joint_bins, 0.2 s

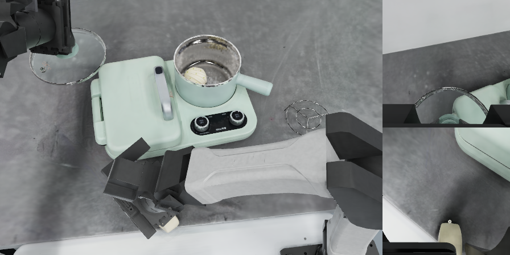R joints 73 102 68 -37 13 32, 120 32 42, 30 24 -92, 63 -78 0, 60. L joints -14 90 82 -27 0 0, 431 192 240, 80 -21 -57, -25 -97 0, 27. Camera -116 7 760, 52 -7 -85, -12 -99 1

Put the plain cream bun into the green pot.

128 129 128 128 128 128 212 128 128 128 128 128 128 0
